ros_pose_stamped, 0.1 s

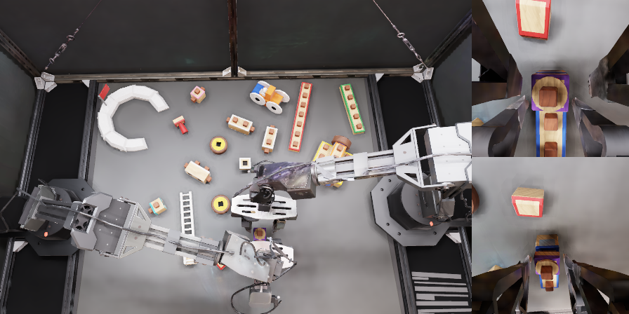R -54 -61 63, -29 0 -96, -8 -100 3, 50. L -91 -55 20, 22 1 -98, -5 -100 -2, 51. Camera -146 0 925, 31 0 -95, -3 -100 -1
right_pose: {position: {x: -0.0540, y: -0.0612, z: 0.0631}, orientation: {x: 0.988, y: -0.044, z: -0.148, w: 0.007}}
right_gripper: {position: 0.0503}
left_pose: {position: {x: -0.0911, y: -0.0552, z: 0.0198}, orientation: {x: -0.994, y: 0.025, z: -0.110, w: 0.008}}
left_gripper: {position: 0.0508}

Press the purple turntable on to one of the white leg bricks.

right_pose: {position: {x: -0.0480, y: -0.0632, z: 0.0834}, orientation: {x: 0.984, y: -0.038, z: -0.171, w: 0.009}}
right_gripper: {position: 0.0556}
left_pose: {position: {x: -0.1004, y: -0.0566, z: 0.0855}, orientation: {x: -0.994, y: 0.006, z: -0.104, w: -0.030}}
left_gripper: {position: 0.0513}
